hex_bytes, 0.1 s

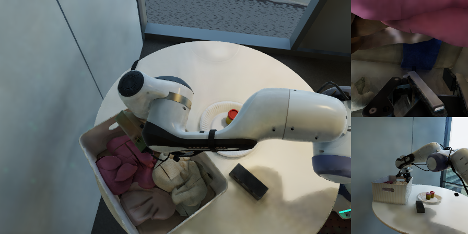R -41 814 390, 18 97 14, -63 0 78, 52. Camera 865, 0 88 47, 100 0 0

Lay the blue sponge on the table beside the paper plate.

8047E480C82E8037FE112
